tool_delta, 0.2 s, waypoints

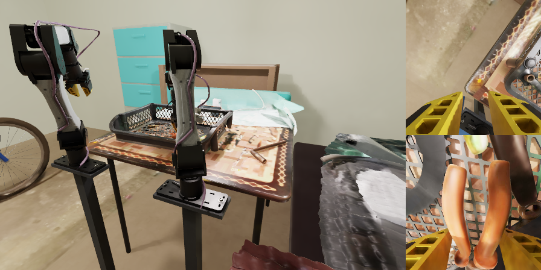R -95 316 801, 2 100 1, 39 0 -92, 54. L -527 153 880, -6 93 36, 98 -1 20, 31. Camera 373, 0 37 93, 100 1 0

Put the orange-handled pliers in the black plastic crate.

R493502515500499501459 L500500500500500500501
